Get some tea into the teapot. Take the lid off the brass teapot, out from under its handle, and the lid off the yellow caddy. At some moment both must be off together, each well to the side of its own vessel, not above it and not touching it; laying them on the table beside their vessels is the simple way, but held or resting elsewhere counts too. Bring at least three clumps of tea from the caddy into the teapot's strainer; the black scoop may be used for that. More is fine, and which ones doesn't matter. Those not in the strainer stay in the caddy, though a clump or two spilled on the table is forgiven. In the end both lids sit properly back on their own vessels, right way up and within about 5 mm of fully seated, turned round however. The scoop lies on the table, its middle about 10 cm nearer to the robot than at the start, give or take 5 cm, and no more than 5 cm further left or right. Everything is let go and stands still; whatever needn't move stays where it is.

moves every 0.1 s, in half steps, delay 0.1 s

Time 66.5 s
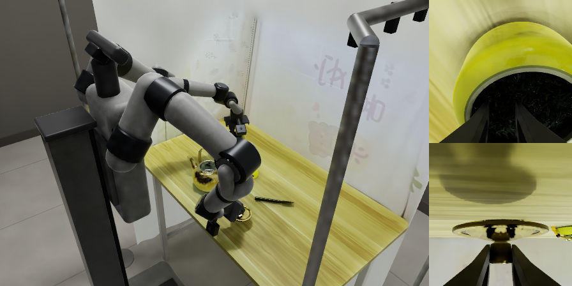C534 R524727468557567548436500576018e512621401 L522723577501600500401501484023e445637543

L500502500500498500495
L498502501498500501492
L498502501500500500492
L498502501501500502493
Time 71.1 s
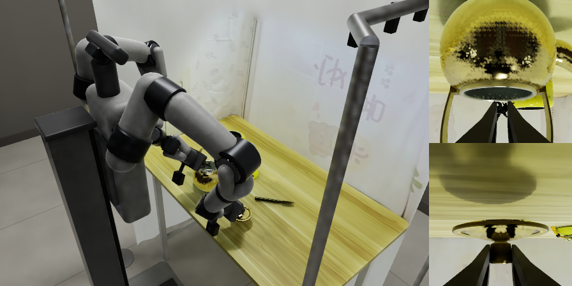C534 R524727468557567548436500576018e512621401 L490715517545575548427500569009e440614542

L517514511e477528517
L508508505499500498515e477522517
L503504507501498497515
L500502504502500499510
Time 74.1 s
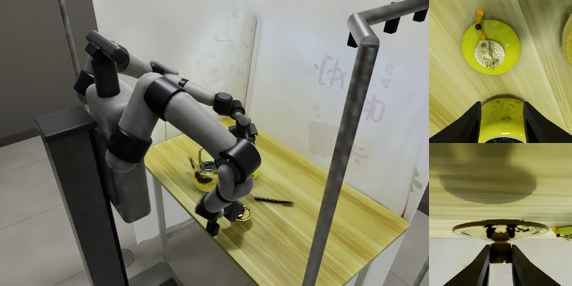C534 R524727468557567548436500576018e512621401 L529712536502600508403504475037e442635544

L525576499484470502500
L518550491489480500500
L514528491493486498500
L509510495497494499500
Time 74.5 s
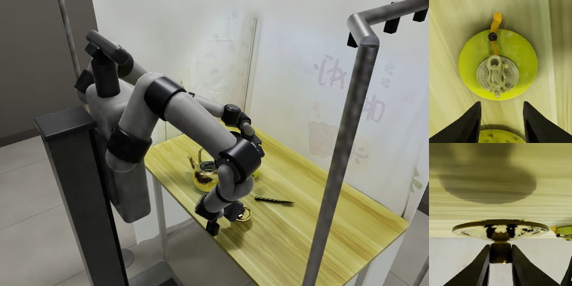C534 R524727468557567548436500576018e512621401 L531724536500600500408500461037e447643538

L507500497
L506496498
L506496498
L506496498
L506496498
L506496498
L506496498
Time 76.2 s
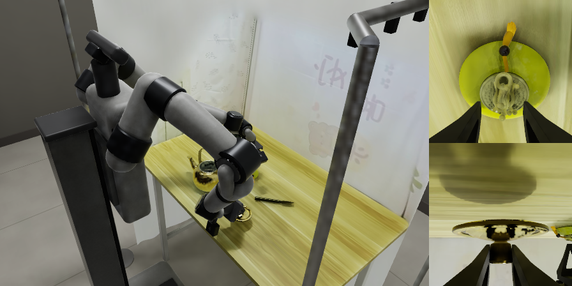C534 R524727468557567548436500576018e512621401 L532732536501600500412501452037e449648534

L501510497
hold
L499502498500502500462
L498502501500502500462
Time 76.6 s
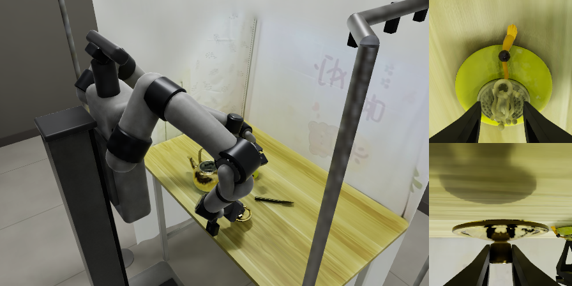C534 R524727468557567548436500576018e512621401 L533733536501600500412501452022e450648533

L498502501500502500477
L498502501501500502487
L498502501501500502487
L496502501500500500487
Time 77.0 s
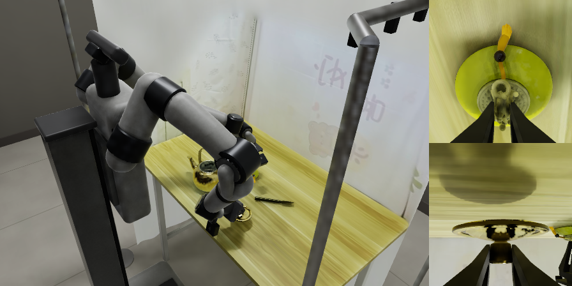C534 R524727468557567548436500576018e512621401 L533733536501600500412501452013e450648533

L498494501
L498488501
L495480504
L497474499
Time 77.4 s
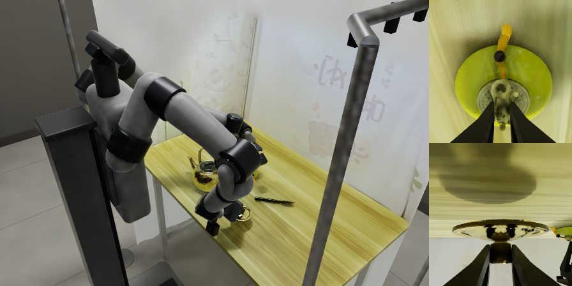C534 R524727468557567548436500576018e512621401 L532733536501600500412501452013e449648534

L501476497
L502486499
L499496496
L497498497
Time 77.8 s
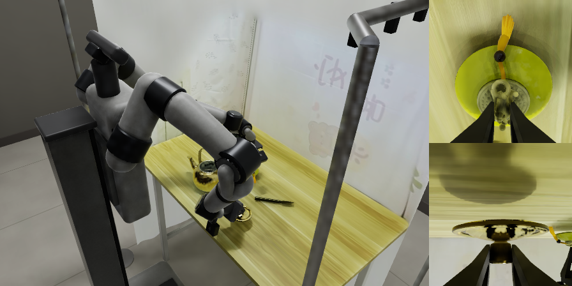C534 R524727468557567548436500576018e512621401 L532730536502600500412502452013e449647535

hold
hold
hold
hold
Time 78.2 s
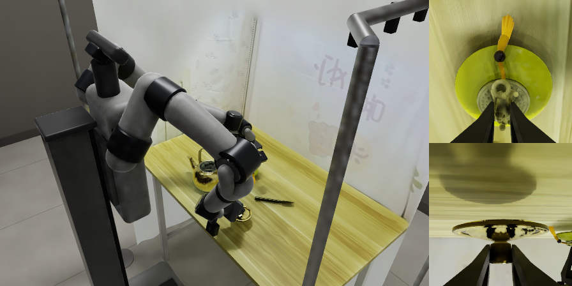C534 R524727468557567548436500576018e512621401 L532730536501600500412501452013e449647535

hold
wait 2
L499490503
L500480504
L495454521
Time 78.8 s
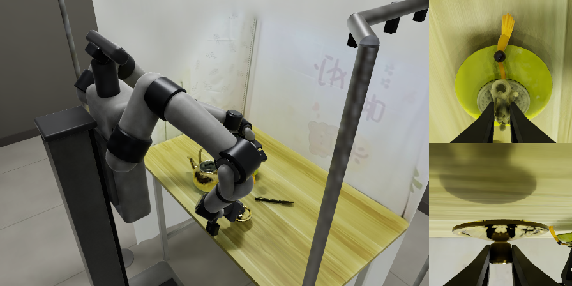C534 R524727468557567548436500576018e512621401 L532728536501600499412501452013e448645537

L489436534
L481420563
L474414583
L468420602
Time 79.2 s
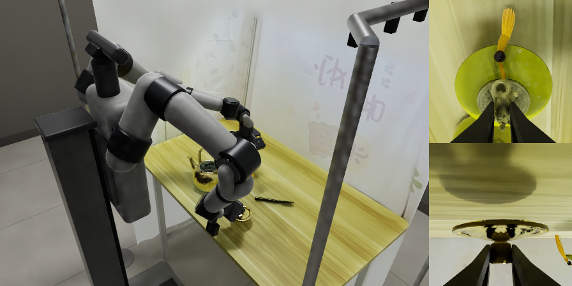C534 R524727468557567548436500576018e512621401 L529716542501600499412500453013e444639542

L467424611
L463448610
L459468612
L465502594
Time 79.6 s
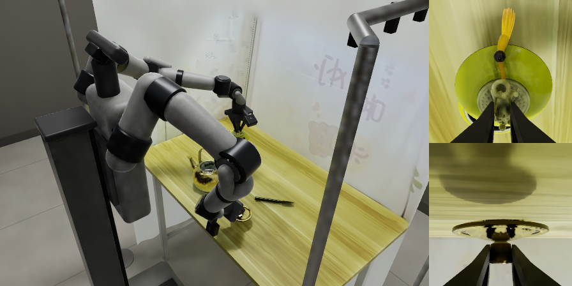C534 R524727468557567548436500576018e512621401 L522702564502600500411501454013e435631550

L468524580
L481534546
L493534522
L501518508
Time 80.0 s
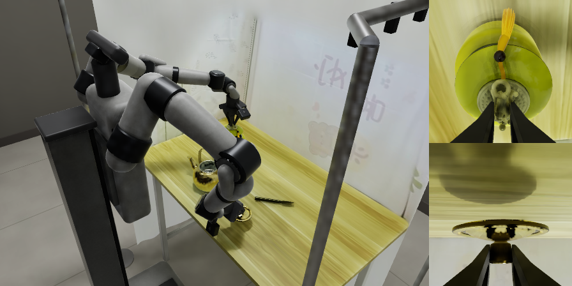C534 R524727468557567548436500576018e512621401 L517706575501600499412500452013e432631551

L506504504
L510498503
L510496503
L510496503
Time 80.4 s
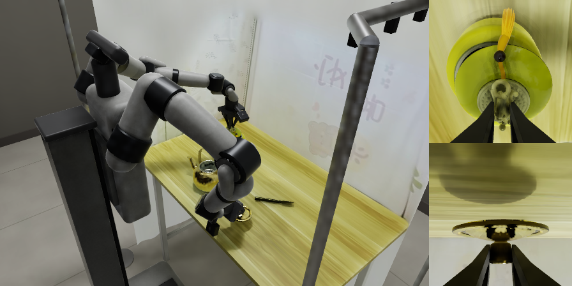C534 R524727468557567548436500576018e512621401 L516708575500600499412499452013e432632551

L508496503
L505498502
hold
hold
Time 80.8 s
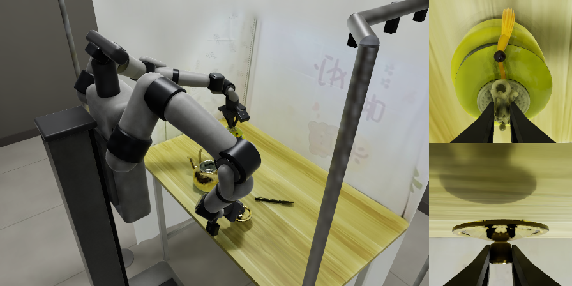C534 R524727468557567548436500576018e512621401 L517708575501600499412501452013e433632551

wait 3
L501510502
L502516506
L501524504
L503526501
L499524496
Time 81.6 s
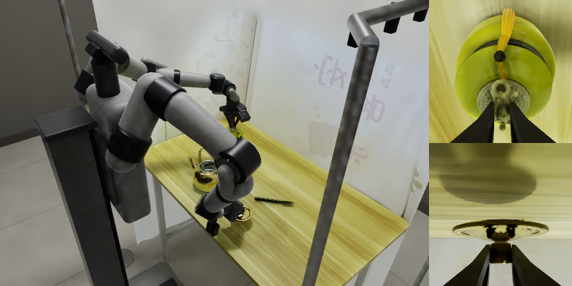C534 R524727468557567548436500576018e512621401 L518710577502600500412502452013e434633550

L499518496
L499514498
L500508500
L499504498
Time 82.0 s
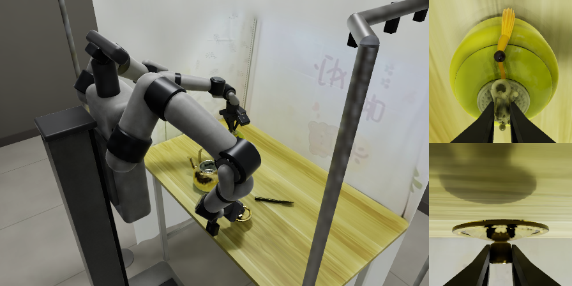C534 R524727468557567548436500576018e512621401 L518713577501600500412501452013e435635549

L499504498
L499504498499500503525
L499504498499500503525
L499502496500500500520
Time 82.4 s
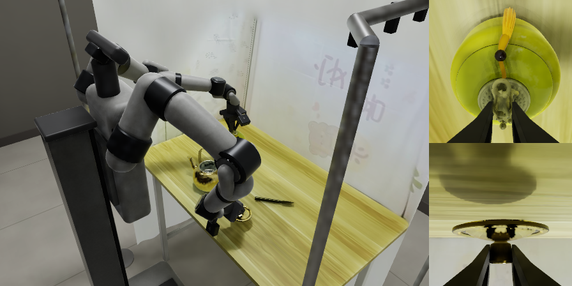C534 R524727468557567548436500576018e512621401 L518713577501600500412501452025e435635549

L497502499
L494504500
L496502500
L496502500
L496502500
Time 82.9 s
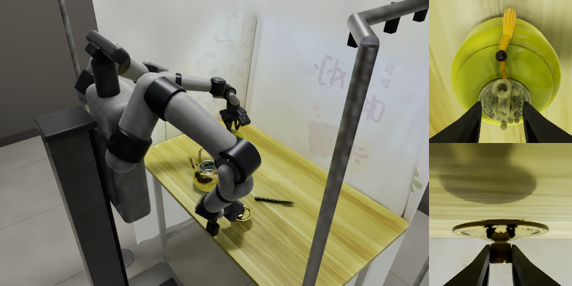C534 R524727468557567548436500576018e512621401 L518713577501600500412501452036e435635549

hold
hold
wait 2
L500486500
L500472500
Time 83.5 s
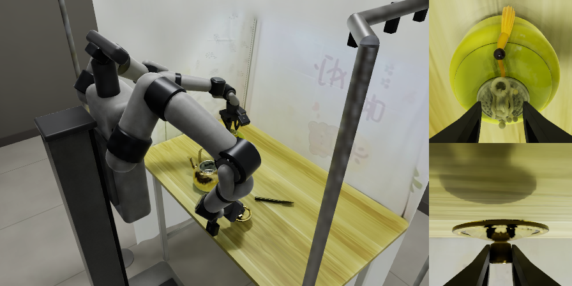C534 R524727468557567548436500576018e512621401 L518713577501600500412501452036e434634550

L497440499
L495414498
L496424501
L496448506
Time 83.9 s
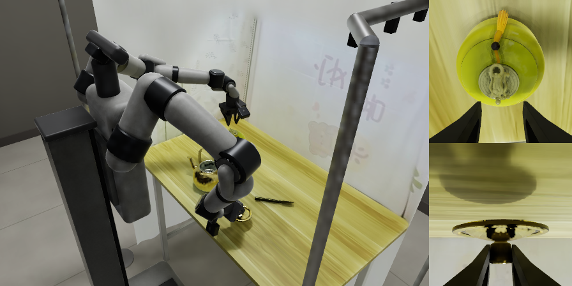C534 R524727468557567548436500576018e512621401 L517702576502600500412501452036e432630551

L494480502
L495498498
hold
hold
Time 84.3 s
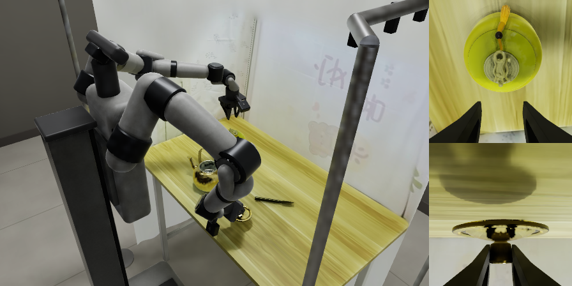C534 R524727468557567548436500577018e512621401 L517697577502600501412502452036e430627552

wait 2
R495498508
R489494517
R469480535
R449470551502496499490e499508498
R429456567504492499490e500510500
R422452566502494499490
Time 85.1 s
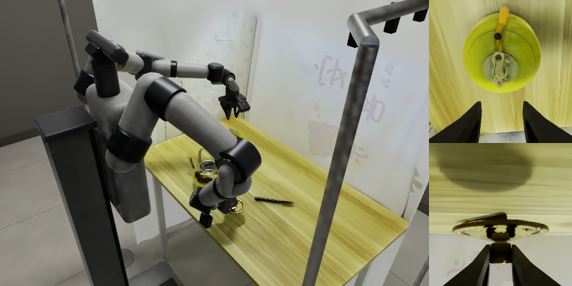C534 R516720478557565550434499575018e513622403 L517697577502600500412502452036e430627552

R409456564501494502490
R402454575504492500490
R408460584504492499490
R407470587502492499490
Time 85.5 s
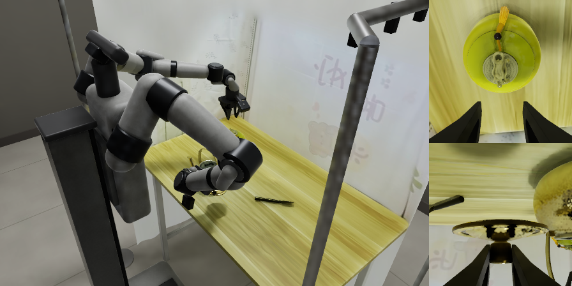C534 R498712491555565552432500573018e514627410 L517697577502600500412502452036e430627552

R428484592503494501490
R450492594
R488504581
R514510570
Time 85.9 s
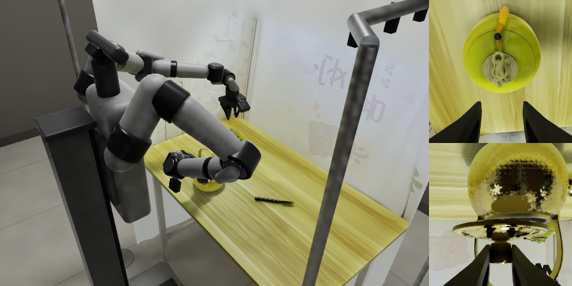C534 R488710509554565554430498571018e515635422 L517697577502600500412502452036e430627552

R523506549
R516504530
R503504514
R500504504
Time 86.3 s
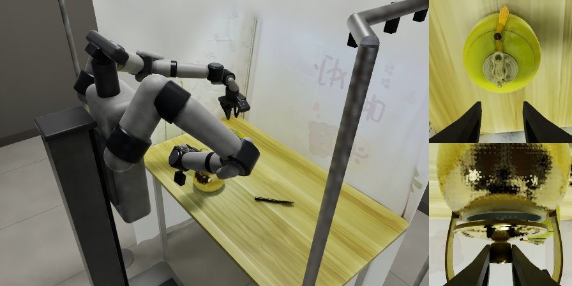C534 R493711516554565554430499572018e515637426 L517697577502600500412502452036e430627552

hold
hold
hold
hold
hold
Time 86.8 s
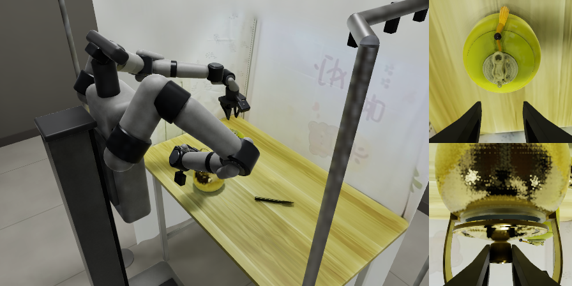C534 R493711516554565554430499571018e515637426 L517697577502600500412502452036e430627552

hold
R505502507
R512502515
R512506515
R508512510500498500490
R501514504
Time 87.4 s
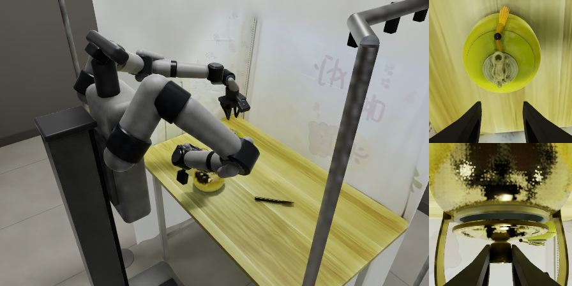C534 R495712518554565554430499571018e515638427 L517697577502600500412502452036e430627552

R501510502
hold
hold
R499502498500500500514
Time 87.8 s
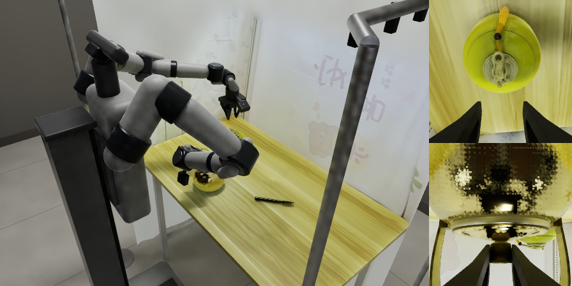C534 R495713519553565554429499571018e515638428 L517697577502600500412502452036e430627552

R499502498500500500513
R499502498500500500511
hold
hold
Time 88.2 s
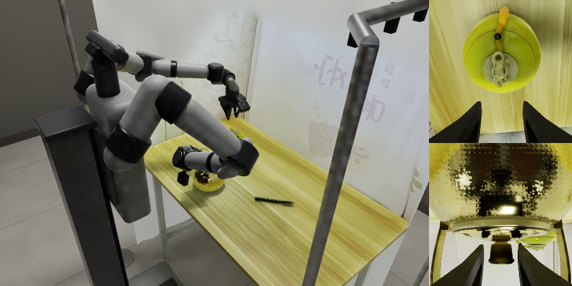C534 R495714519553565554429499571028e515638427 L517697577502600500412502452036e430627552

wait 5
R494496489499504503500
R488494479495508504500
R489490449490518512500
R496492422485526516500
R535496406483534522500
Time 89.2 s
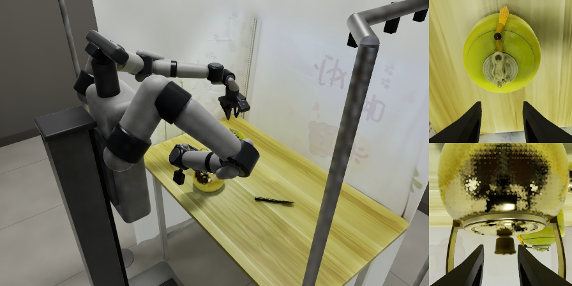C534 R492712513553570548435497576028e515637424 L517697577502600500412502452036e430627552

R566500402479538525500
R604500418482542526500
R613498438487540526500
R616506452487540528500
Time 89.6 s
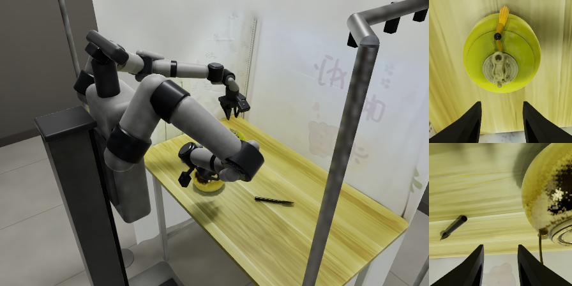C534 R508713494546586521462498592028e516628411 L517697577502600500412502452036e430627552

R615512459488540530500
R619516474490540530500
R614520480492538531500
R609530495496538534500
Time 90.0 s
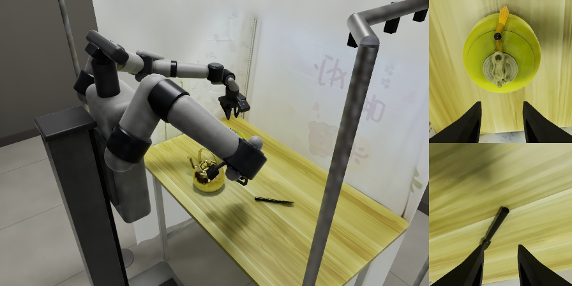C534 R533715489530595504490499599028e517625408 L517697577502600500412502452036e430627552

R604536503498538535500
R581540516501532532500
R563544519502528527500
R530542517501518521500
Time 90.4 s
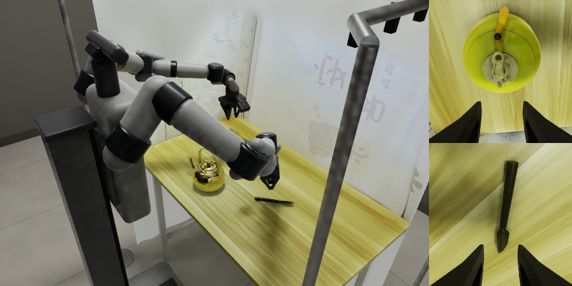C534 R554721490510599500516498599028e519630414 L517697577502600500412502452036e430627552

R505536509501510515500
R494518507501502508500
R493508505
hold
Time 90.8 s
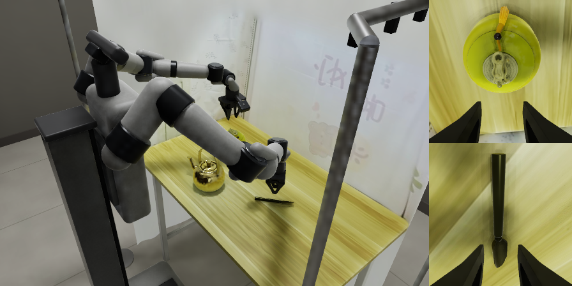C534 R555726491504600501520499598028e519635418 L517697577502600500412502452036e430627552

hold
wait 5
R499512498
R500522496
R500542494500502500500
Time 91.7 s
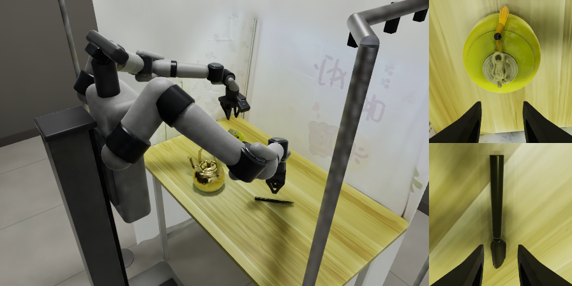C534 R555728491503600500520499598028e518636419 L517697577502600500412502452036e430627552

R500556496
R499552498
R496540501
R502522506
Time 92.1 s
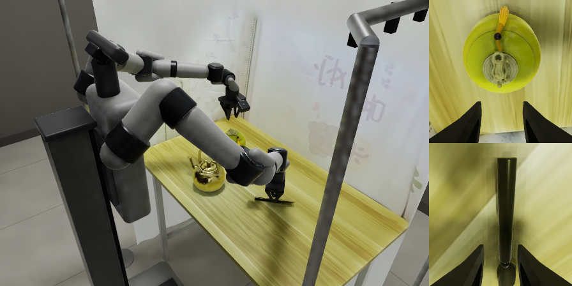C534 R555737490503600500521500598028e518641421 L517697577502600500412502452036e430627552

R502512506
R501506504
hold
R503502501501500497471
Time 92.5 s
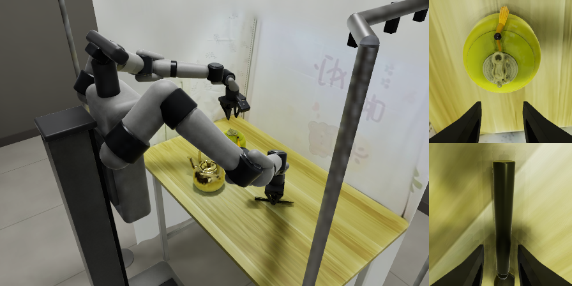C534 R555739490503600500521500598028e517642422 L517697577502600500412502452036e430627552

R503500501501500497471
R503500501500500500486
R502502499500500500491
R500500500500500500491
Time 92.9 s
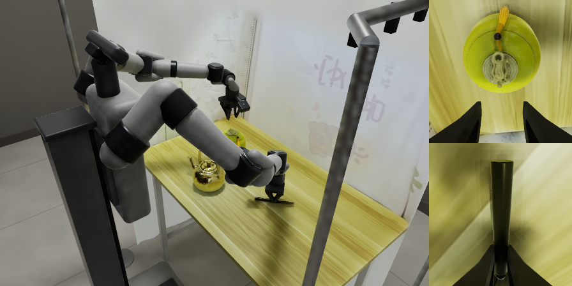C534 R556739490503600500522499598010e517642422 L517697577502600500412502452036e430627552

R500500500500500500491
R500496500
R500492500
R498484501
R502480499
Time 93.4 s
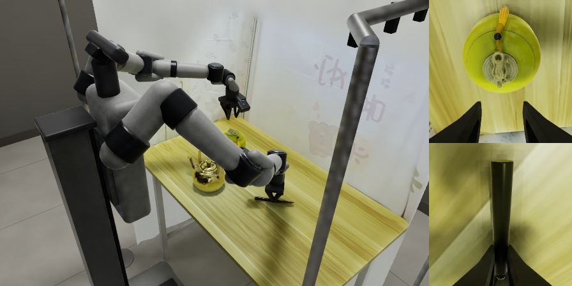C534 R555738491503600501521498598010e517642422 L517697577502600500412502452036e430627552

R503486497
R503492497
R502494499
R500494500
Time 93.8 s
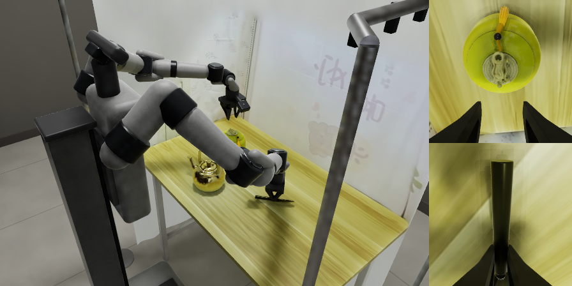C534 R555737490503600501521499598010e517641421 L517697577502600500412502452036e430627552

R501496502
hold
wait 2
R490496491
R479494484
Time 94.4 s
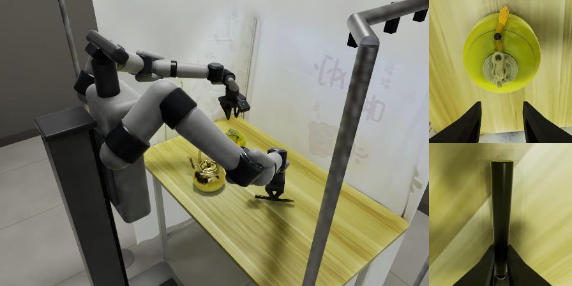C534 R554736490503600501522499598010e517640419 L517697577502600500412502452036e430627552

R452494465
R435494448
R429502441
R440508444
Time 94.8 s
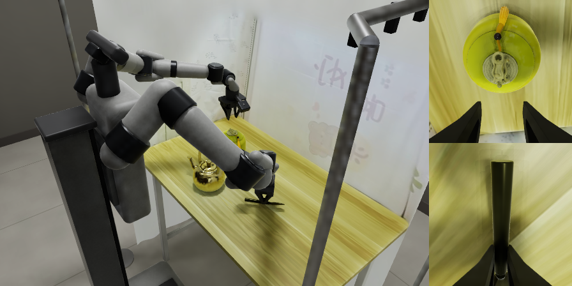C534 R542736482502600500521500598010e517637411 L517697577502600500412502452036e430627552

R460514462
R474518478
R488518490
R493514498
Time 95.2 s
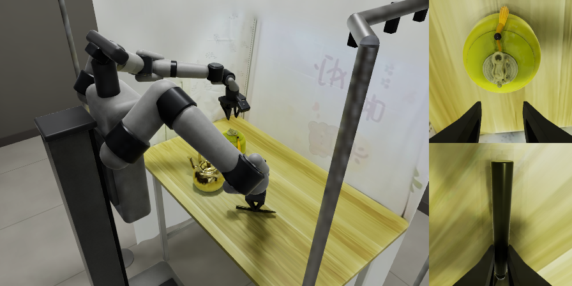C534 R536738477503600500522500598010e516634406 L517697577502600500412502452036e430627552

R496510500
R498506501
R498504501502498499521
R499504503502498499521
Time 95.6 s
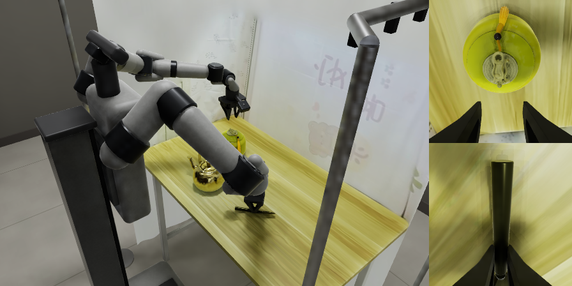C534 R536738476503600500522499598012e515635406 L517697577502600500412502452036e430627552

R498504501502498499517
hold
hold
hold
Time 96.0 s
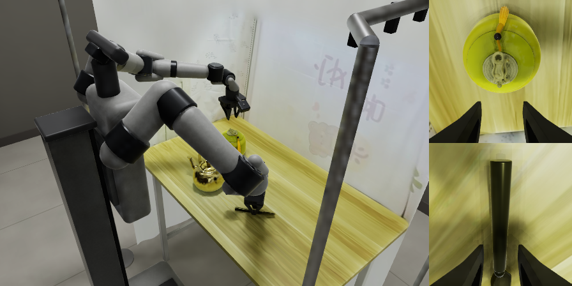C534 R536739477503600501521499598029e515635406 L517697577502600500412502452036e430627552

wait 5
R500490500
R500478500
R500450500498502501521
R503426501499502498521
